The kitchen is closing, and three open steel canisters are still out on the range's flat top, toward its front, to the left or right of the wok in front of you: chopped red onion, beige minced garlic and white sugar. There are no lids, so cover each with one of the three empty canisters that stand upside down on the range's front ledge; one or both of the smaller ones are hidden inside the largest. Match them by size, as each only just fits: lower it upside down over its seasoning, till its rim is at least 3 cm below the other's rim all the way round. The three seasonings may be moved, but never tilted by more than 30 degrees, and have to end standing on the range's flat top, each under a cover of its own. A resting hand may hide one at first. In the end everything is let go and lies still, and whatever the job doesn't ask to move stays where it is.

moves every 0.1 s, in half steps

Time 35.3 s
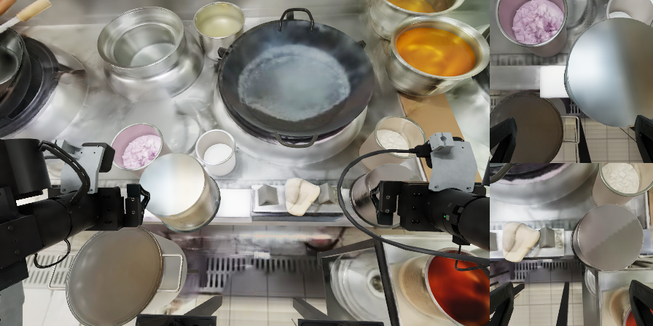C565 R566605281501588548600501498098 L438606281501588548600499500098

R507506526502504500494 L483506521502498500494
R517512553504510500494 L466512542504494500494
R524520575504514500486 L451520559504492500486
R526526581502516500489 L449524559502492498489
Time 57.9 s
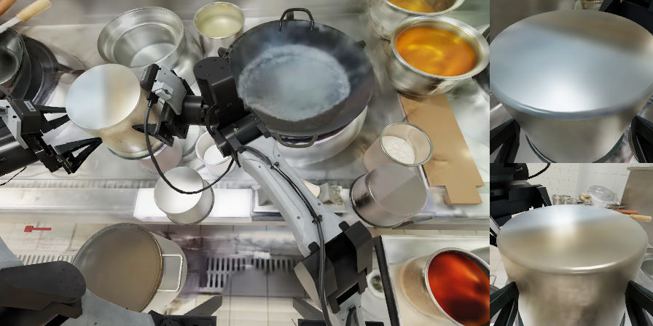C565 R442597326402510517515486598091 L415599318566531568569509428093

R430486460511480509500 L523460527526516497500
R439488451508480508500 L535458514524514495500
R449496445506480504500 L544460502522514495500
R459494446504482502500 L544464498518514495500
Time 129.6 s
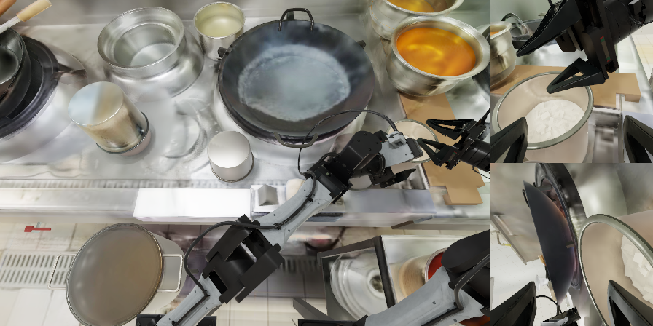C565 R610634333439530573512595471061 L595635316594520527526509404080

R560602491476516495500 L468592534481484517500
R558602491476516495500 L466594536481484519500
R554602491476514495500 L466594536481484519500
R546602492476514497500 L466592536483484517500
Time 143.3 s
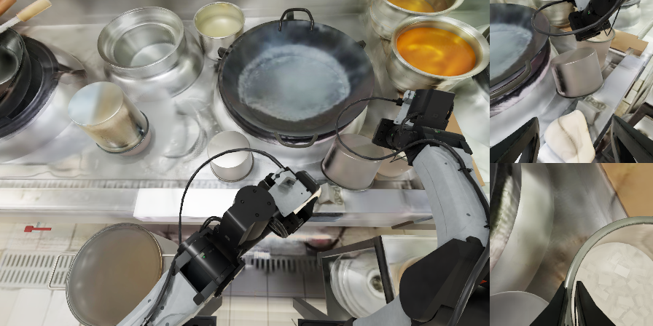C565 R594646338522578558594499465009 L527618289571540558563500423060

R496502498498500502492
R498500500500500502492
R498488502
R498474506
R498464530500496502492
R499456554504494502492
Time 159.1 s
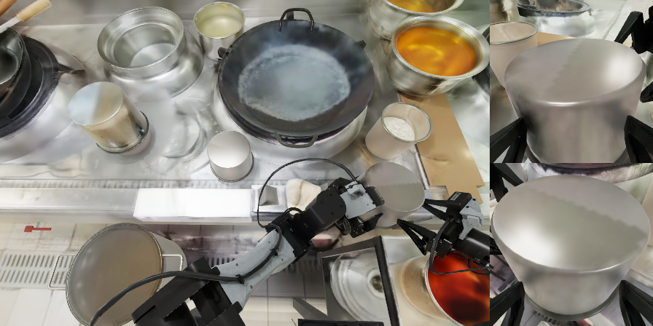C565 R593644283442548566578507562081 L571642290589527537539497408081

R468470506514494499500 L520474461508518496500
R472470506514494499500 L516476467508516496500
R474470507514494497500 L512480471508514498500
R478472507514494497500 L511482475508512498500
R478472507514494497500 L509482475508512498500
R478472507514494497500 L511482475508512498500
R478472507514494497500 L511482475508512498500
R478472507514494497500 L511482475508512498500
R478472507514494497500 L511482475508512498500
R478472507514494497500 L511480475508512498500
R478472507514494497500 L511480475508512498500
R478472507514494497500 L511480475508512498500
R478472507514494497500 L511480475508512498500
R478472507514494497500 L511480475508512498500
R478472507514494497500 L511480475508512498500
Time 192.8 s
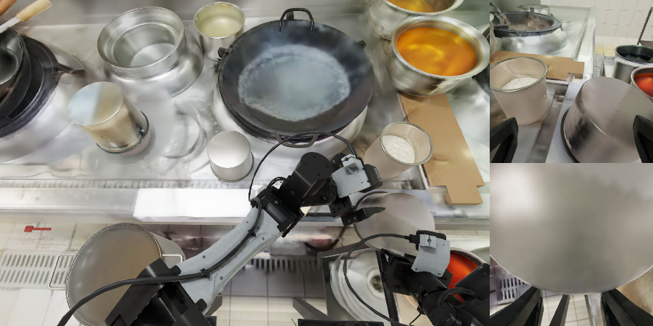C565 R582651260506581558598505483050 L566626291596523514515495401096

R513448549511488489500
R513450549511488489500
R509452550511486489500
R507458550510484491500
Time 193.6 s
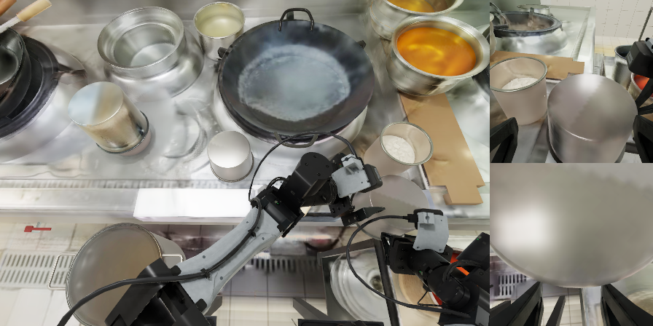C565 R582648269502582558600503493050 L566626291596523514515495401096

R506472538512486493500
R504470534512486493500
R504470534512486493500
R504470536514484493500
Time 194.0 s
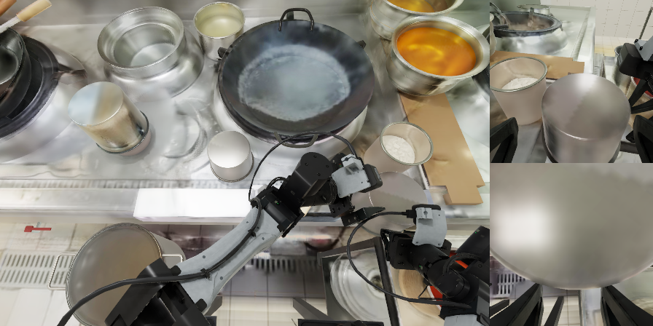C565 R583649272500582557600503495050 L566626291596523514515495401096

R502472538514484493500
R500470532512486493500
R500468528512488495500
R501466524512490495500
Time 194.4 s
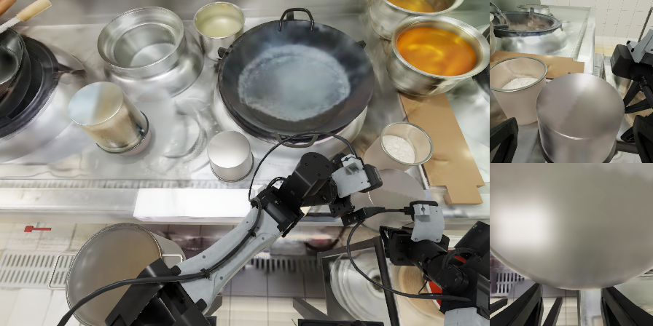C565 R583649273499582558600503498050 L566626291596523514515495401096

R503466522512492495500
R501468522512492495500
R501468522512492495500
R501474518510492495500
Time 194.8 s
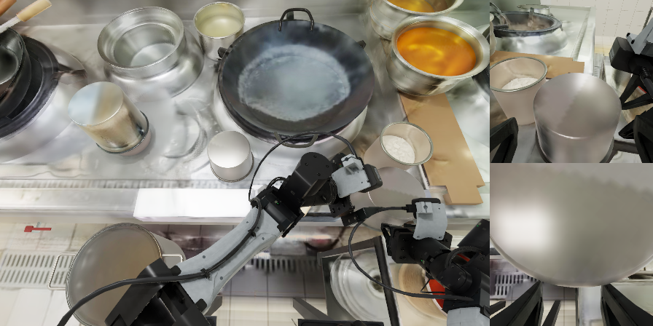C565 R583647275499580560600502500050 L566626291596523514515495401096

R501484512508494498500
R500492506504496498500
R500496502
hold
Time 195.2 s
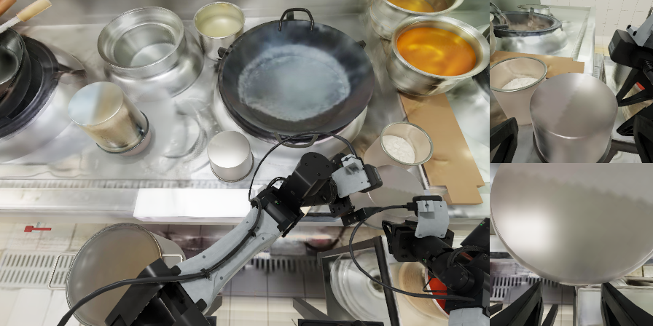C565 R583645276498579562600501503050 L566626291596523514515495401096

hold
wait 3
R501496490500500500505 L500502500
R503490482502498500505 L500504498
R513474475504490500513 L498512496500498502500
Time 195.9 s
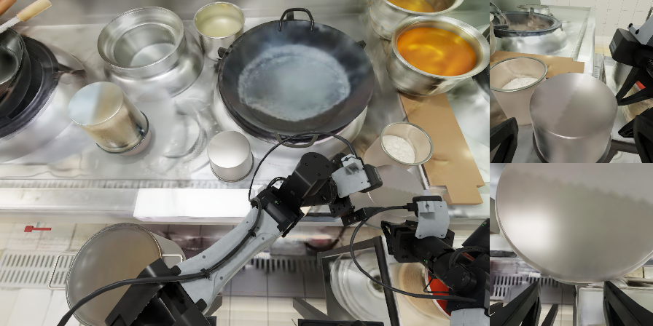C565 R583645276497579562600501504054 L566626291596523514515495401096

R523460475508482500511 L498522494500496504500
R533450486516468497512 L497536490500492508500
R534454498518458499507 L497548486501488510500
R528468506520450501510 L499554486501486512500
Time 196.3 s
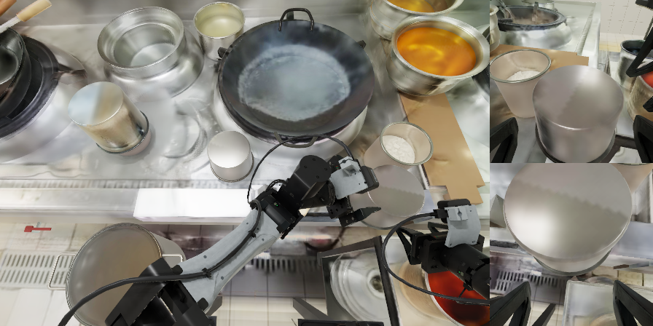C565 R589637273487576564599503517072 L565630292595526518520495402096

R523476513524446499508 L503550482503486512500
R519494517526446501511 L505548484503488512500
R517508519526446501507 L505550486503486512500
R515524523526448503510 L509554487501486512500
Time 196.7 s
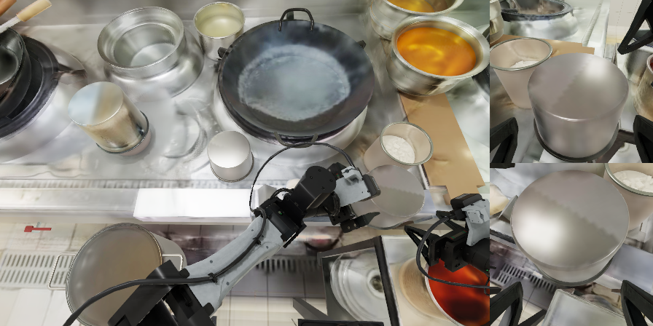C565 R593637276467569565591504542086 L566634290592530523525497403096

R515534525526450503508 L511562487501486512500
R509524518520464499500 L507556490499490510500
R507522516518472499506 L508564494497490512500
R505518514514476501506 L510564493497490512500
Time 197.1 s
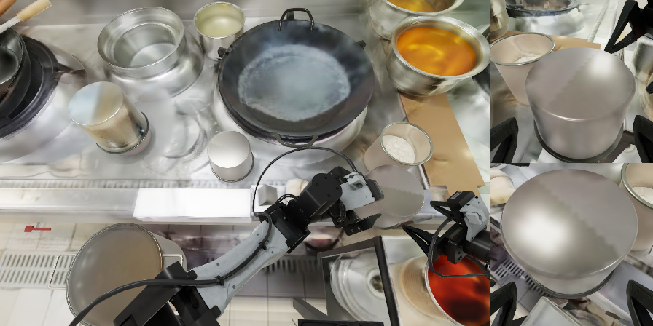C565 R596642280453563562580500560095 L568638290590532528530500405096

R503526514512478505500 L511564489497492512500
R500524506508484506500 L509552489497494510500
R494516506506488504500 L512546493496496506500
R492510508504492504500 L514542495496496506500
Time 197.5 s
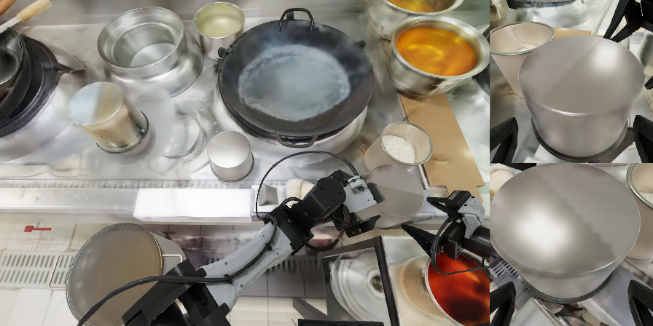C565 R597645282448560561575498566096 L569642290588535530532500405096

R488512509502494506500 L518542493496496506500
R486516509500494506500 L520532493
R486516509498496506500 L522524497
R484514509498498506500 L524518501
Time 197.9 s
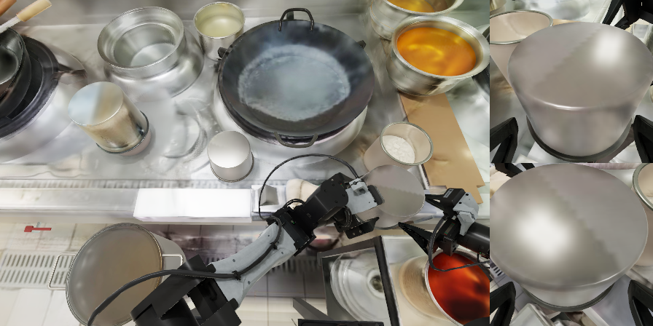C565 R596646284445559560573497569096 L570646290587538531533500406096

R486512507498500506500 L522516499
R488512501496502508500 L518514495
R488512497495504510500 L516512495
R488512495495504510500 L514510495
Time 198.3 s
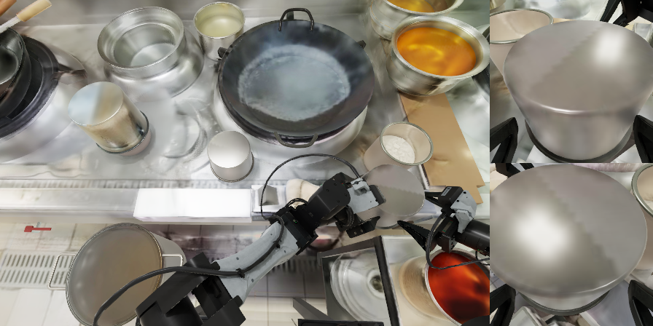C565 R596646285446559560572495569096 L571646291587538531533501406096

R488512495495502510500 L514508495
R486512493495502510500 L510508495
R488512493495502510500 L506504498
R488512493495502510500
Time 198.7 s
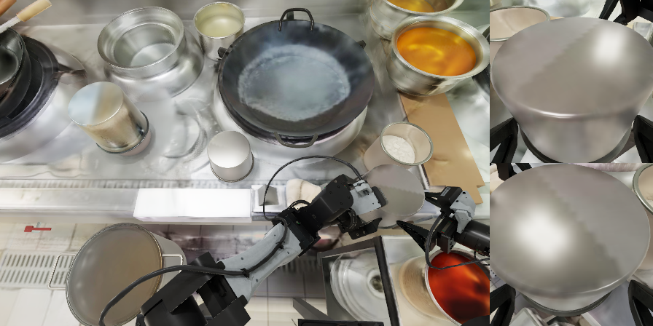C565 R595647285445558560572497569096 L573648290587538531534500406096

R492508496496502506500
R494506498
R496504498
hold
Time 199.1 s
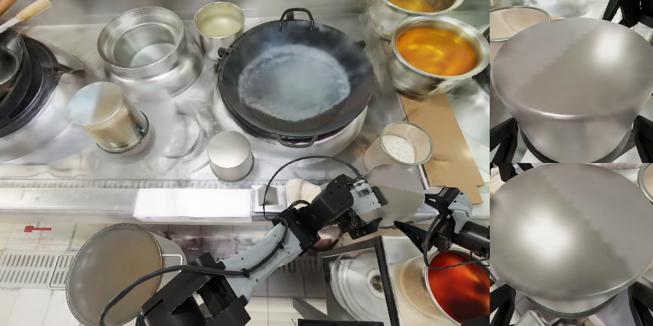C565 R594648285444557560573500568096 L573648290587538531534500406096

hold
hold
R500502498500500500490 L500500500500500500490
R500500498498500500490 L500500500500500500490
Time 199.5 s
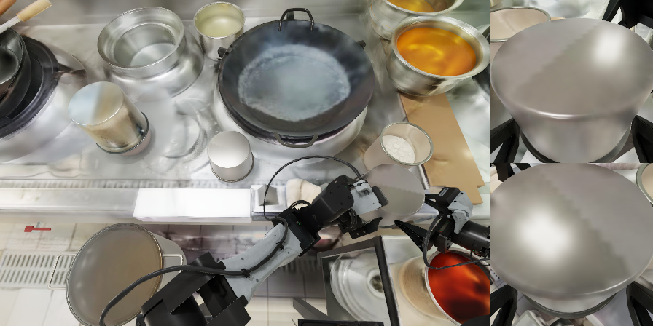C565 R595648285445557561573499568091 L573648290587538532534500406092

R500500498498500500493 L500500500500500500494
R496500496
R496500496
R496500498
R496500498498498500507 L500500498500502500507
R496500498
R496500498
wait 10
R488498499498498504500 L509496487500506498500
R480496501498496506500 L517492477500510496500
R474492501499496510500 L524482471502512492500
R466490504499496514500 L532474464503516490500
R460486504501498516500 L536466458507518486500
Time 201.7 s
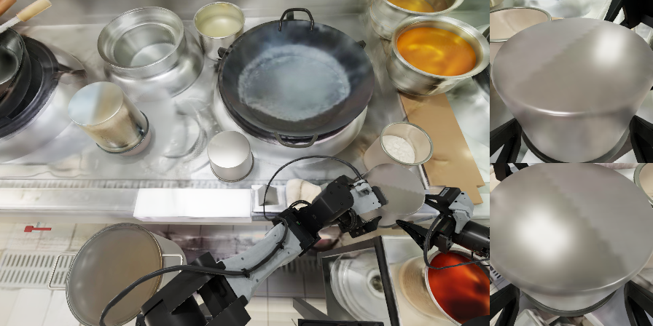C565 R595648285445558561573498568089 L573647290587538532534500406090

R454482505503500518500 L542458454509520483500
R452480505507500518500 L539454452513522479500
R446476503511502519500 L539448448517524479500
R446472501517502517500 L533450442519524479500
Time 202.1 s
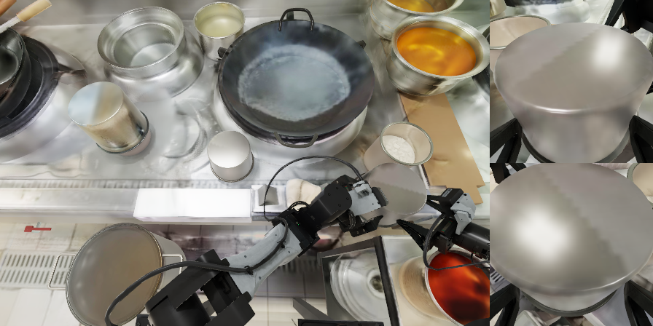C565 R596648285447556564576498565089 L574647291589533532533502406090

R446470497521500515500 L531452440521526479500
R446468497523498515500 L527456440521526479500
R446466499525498513500 L527458442521528481500
R444464499525498511500 L525460445519528481500
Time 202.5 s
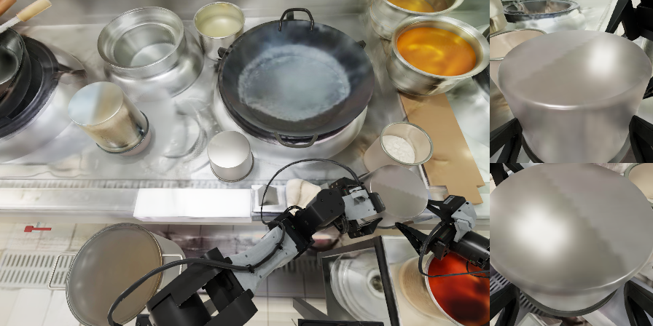C565 R595648283449552568579497561089 L573646289591526532531507405089

R444462499525496511500 L523462445519526481500
R442456499525496511500 L521458445519526479500
R442452499525494511500 L519456445521526479500
R442446499525494511500 L519452445519524479500
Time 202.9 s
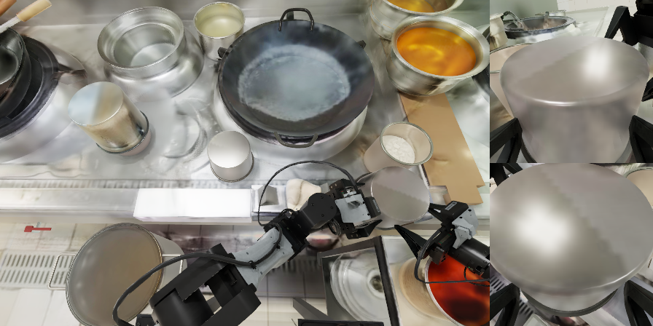C565 R594646281452549573581493558089 L573644288594515529527512405089

R442444497523494511500 L517452443519524479500
R442442497523494509500 L517452441519524479500
R444444497522494507500 L515454441519524479500
R444446497522492507500 L515454441519524479500
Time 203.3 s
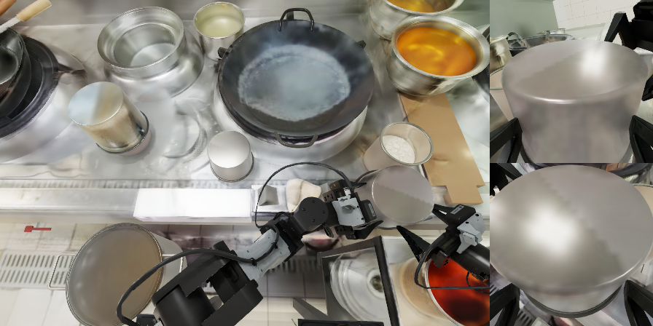C565 R592641279454545576583490556089 L571641287596504527526516405089

R446448497520492507500 L515454439517526481500
R448450497522492505500 L517452439517526481500
R450452497522494503500 L517452437517526479500
R456448498522494501500 L521446439519526479500
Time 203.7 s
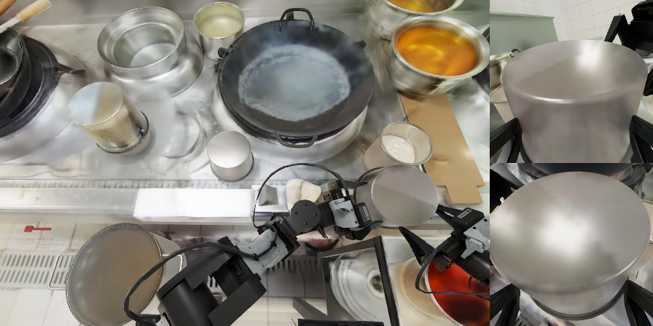C565 R591636278456541580584487553089 L570638286597494525525520405089

R460446502520492499500 L523438443517526479500
R462448510520490501500 L527436448515524481500
R467446520520488501500 L532430454515522483500
R472446530520486501500 L536428464513522485500
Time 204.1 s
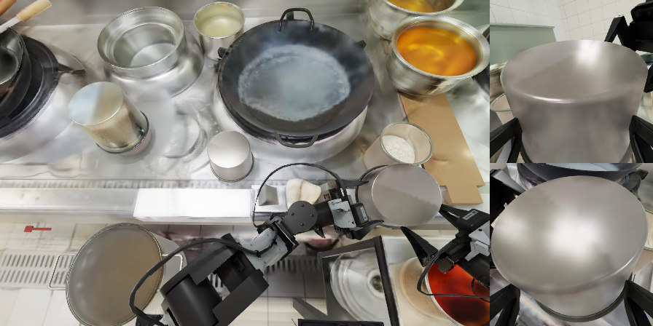C565 R591633278456539581584486553089 L570636287597489523525522406089

R472442540520484503500 L541426472511520485500
R474444541518484505500 L541428474511520487500
R476448541518484507500 L543430474509518489500
R476448539518486507500 L543430472509518489500
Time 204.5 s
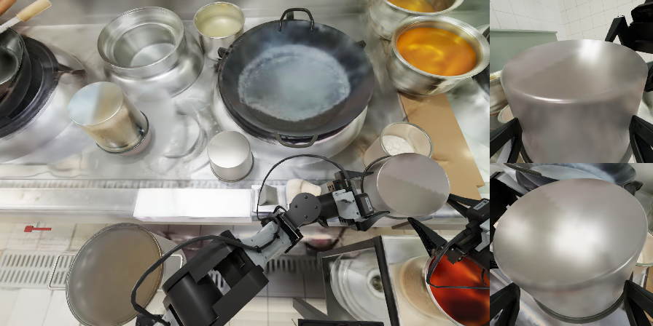C565 R593628282455537581582483554089 L572631291596487524526522406089

R476444541520484507500 L543428474509518487500
R478446545520484505500 L545430478509516487500
R483450549522484503500 L545434482509516489500
R485456551520484503500 L547438483512514493500
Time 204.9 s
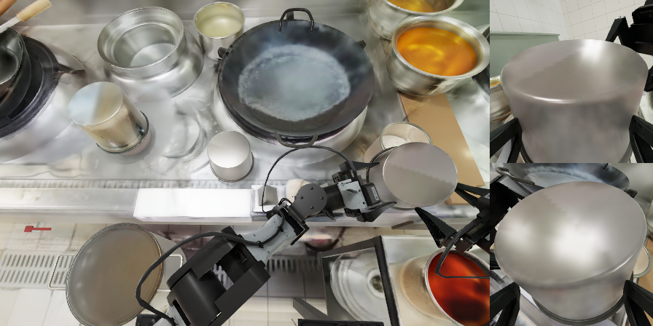C565 R595625286454535581582481555088 L575628295596485524527521406089

R485458555520484503500 L549440485512512493500
R485460557520482503500 L549444487512510495500
R483460557520482503500 L551446487514510495500
R483462557522482503500 L551446487514510495500
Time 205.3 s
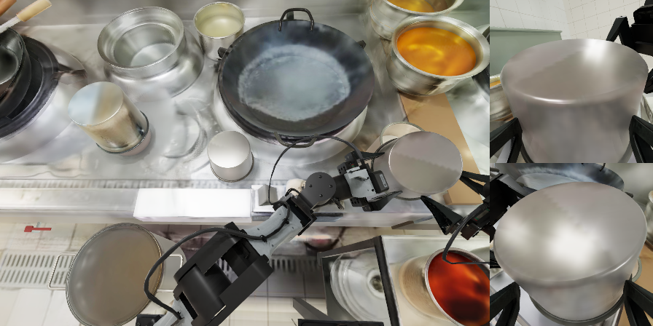C565 R600624293452535581580480556088 L579627301596487526528520406089

R481460557522482503500 L551446487514510495500
R479458557522482505500 L551446487514510495500
R479456559522480505500 L553444489516510495500
R477454559522480505500 L553444489516508495500
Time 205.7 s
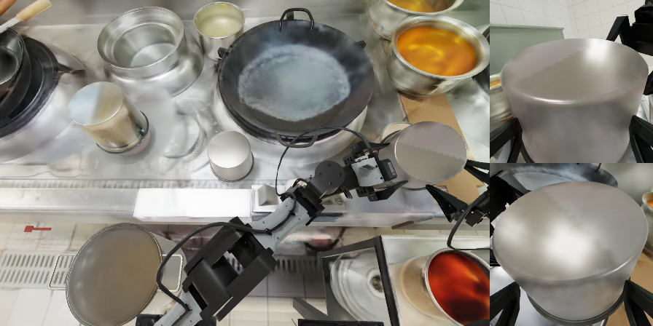C565 R604624299452534580579478557088 L584627307595489528529520407089

R475454559522480505500 L551444487516508495500
R473456558524480505500 L551446483516508495500
R471456558524478505500 L553446479516508495500
R467466552524476503500 L550454469514510495500
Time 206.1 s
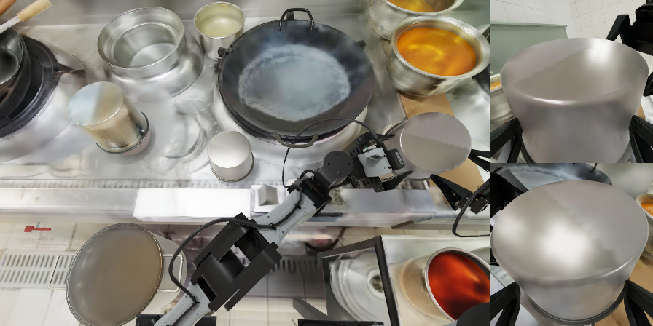C565 R608624305451534580578477558088 L588627313595490530531521407089

R462472546526476503500 L550460459514510495500
R458486538522478501500 L549472449508512496500
R456498534516478501500 L549482443504514496500
R454500531512478503500 L545480445500512496500
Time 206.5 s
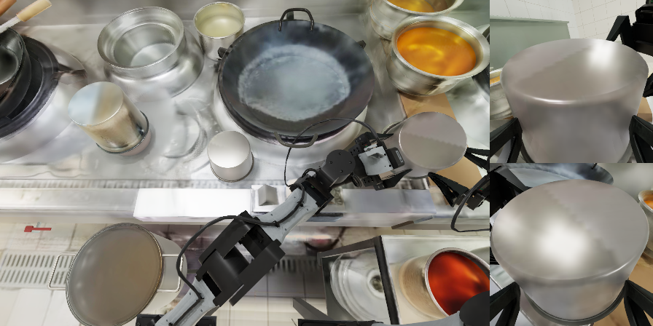C565 R610628308449534579577478560088 L589630315595491531533521408089

R456504530508480504500 L543480450496512496500
R459504526506482504500 L540486456494512496500
R463504524506484504500 L536490460492510496500
R465502522506486502500 L534490460492510498500
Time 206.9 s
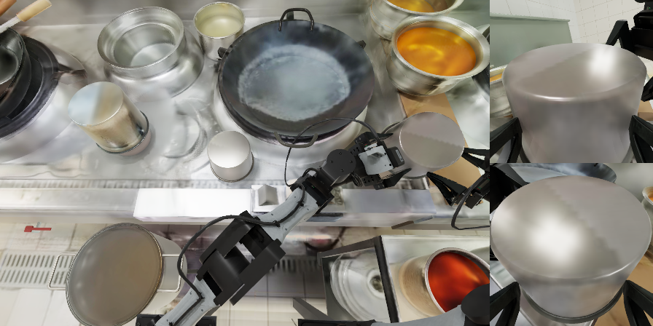C565 R611630309447534578576480561088 L589630315594492532533520408089

R469498518506488500500 L528492462492510498500
R471494516508488500500 L522492467494508496500
R477494513508490498500 L518494469494506498500
R481494511508490498500 L515498473494506498500
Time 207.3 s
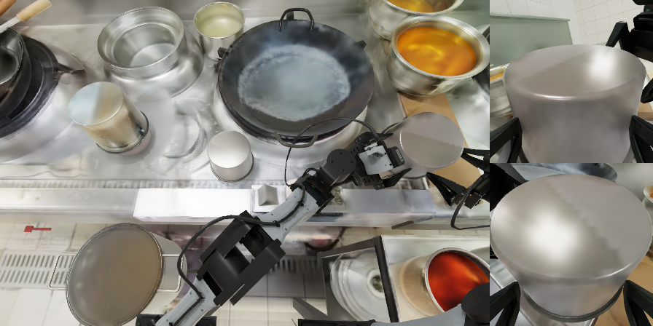C565 R611631309447534577576480561088 L589630315594492532533520408089

R484494509508490496500 L511500475492504498500
R484494509508492496500 L511500475492504498500
R482494509508492498500 L511500475492504498500
R482494509508492498500 L511500475492504498500
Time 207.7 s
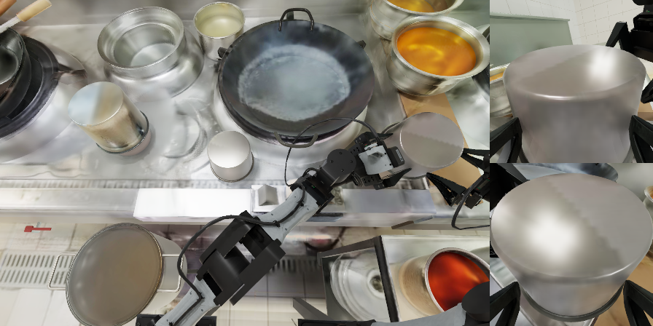C565 R611631309446535577576479562088 L589630315594492532533520408089

R482494509508492498500 L511500475492504498500
R482494509508492498500 L511500475492504498500
R482494509508492498500 L511500475492504498500
R482494509506494500500 L511500475492504498500
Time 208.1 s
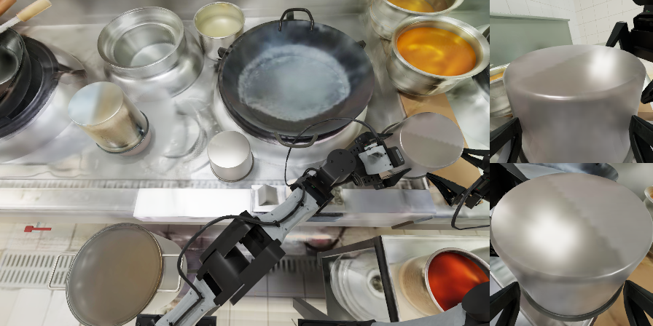C565 R611631309447535577575478562088 L589630315594492532533520408089

R482494509506494500500 L511500475492504498500
R482494509506494500500 L511500475492504498500
R482494509506494500500 L511500475492504498500
R482494509506494500500 L511500475492504498500
R482494509506494500500 L511500475492504498500
R482494509506494500500 L511500475492504498500
R482494509506494500500 L511500475492504498500
R473490514506492502500 L520494467494508498500
R465488516506490504500 L528488456494510496500
R457486524506488508500 L536486454496514498500
R452484533509486510500 L543484452496516498500
R450482541509486510500 L544484462494516500500
R449482549511484509500 L542488468496514500500
R447480551511482511500 L540488470496514500500
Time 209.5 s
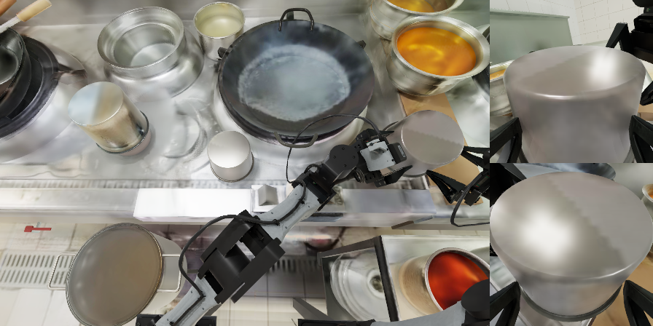C565 R612631311447535577576480561088 L590630317595495532533519407089

R447480549511482511500 L540488470496514500500
R446480547509482512500 L542488468496516502500
R444478543509482514500 L542486466496516500500
R444484541505482514500 L542490462494514500500
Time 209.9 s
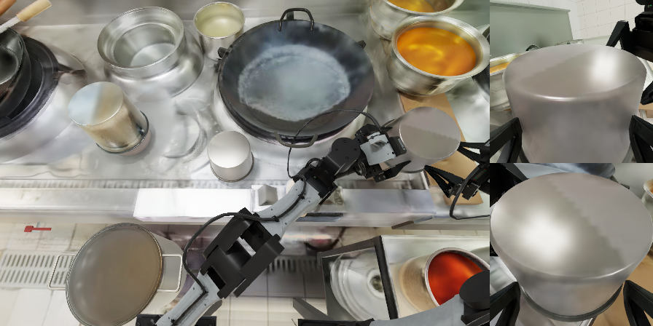C565 R612633314446536576576483562088 L591632321595499533532516407089

R442488537503482514500 L542488460492514500500
R442484537505482512500 L542478458492514498500
R442478537507482512500 L542470456494514498500
R442480537507480512500 L542472456492514498500
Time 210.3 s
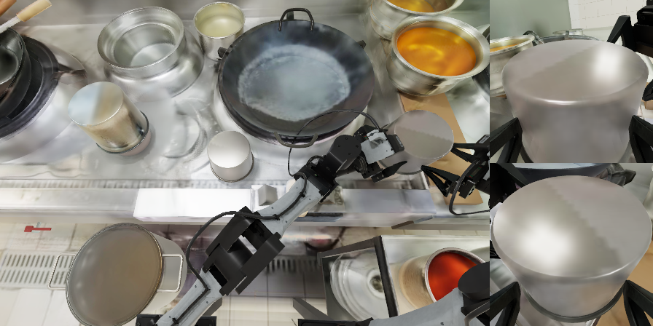C565 R613637315445540573577491563088 L591636322594506533532510406089

R440484537505480514500 L542474456490512499500
R440490539505480514500 L544480456488512499500
R440492541507480512500 L544480456488512501500
R444492539511482511500 L542480456492512498500
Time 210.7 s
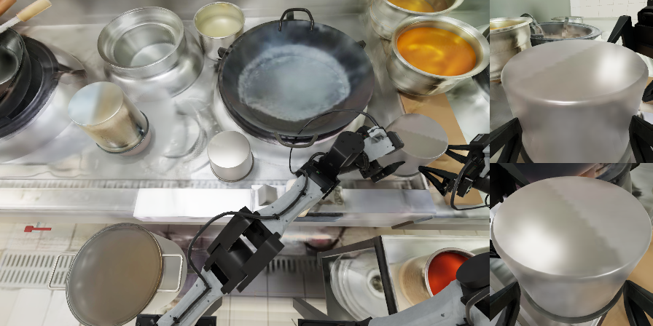C565 R613641316442543570577499564088 L592640323594514532532503405089

R448488537517482509500 L542478456498510498500
R452490531519484511500 L538480456502510498500
R455502528519484513500 L536488458502508500500
R455502526517484513500 L536490458504508500500
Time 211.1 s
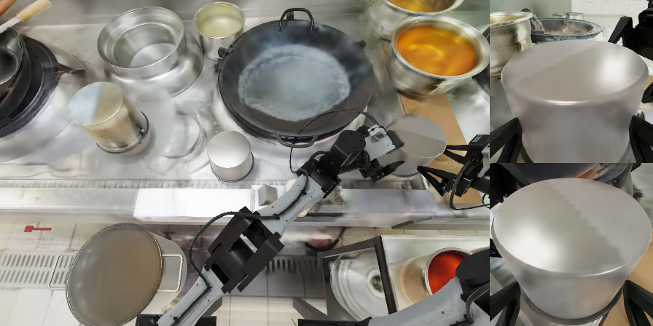C565 R613642317441540570576499565088 L592641324593515533533502406089

R461502524513486509500 L530496462502508500500
R467502522510488505500 L524502467500506502500
R471504520508490502500 L522506469
R473504519506490502500 L518508471500504504500
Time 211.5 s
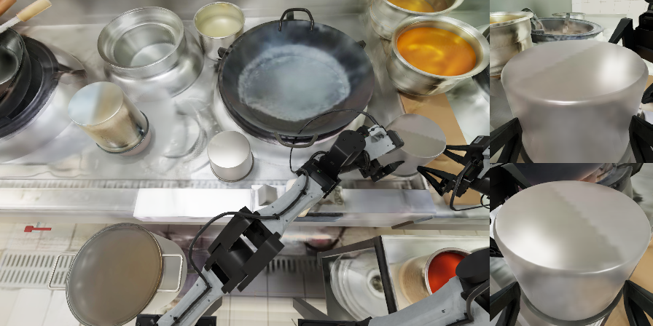C565 R613642317440537570576499565088 L592641324593516533533502406089

R477504517506490500500 L515510475
R481504517506492500500 L511514479498502504500
R483506515506492498500 L507516482
R485504515506492498500 L505518484496500506500
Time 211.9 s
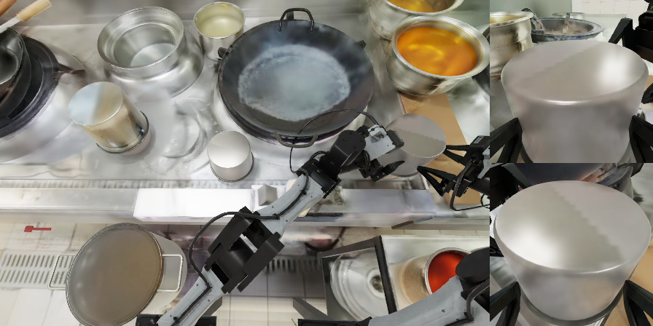C565 R613642317439537570575498566088 L592641324593516533533502406089

R485504515506494498500 L507518484496500506500
R485504515506494498500 L507518482496500506500
R483504515504494498500 L507516482496502506500
R483504515504494498500 L507516482496502506500
R483504515504494498500 L507516482496502506500
R485504513504494498500 L507516482
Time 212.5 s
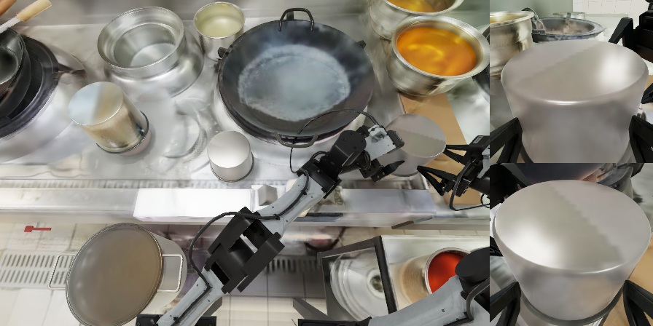C565 R614642317440538570575497566088 L592641324593516534534502406089

R485504511504494500500 L505516484
R485504511504494500500 L505516484
R485504511504494502500 L505516484
R485502511502494502500 L505516484
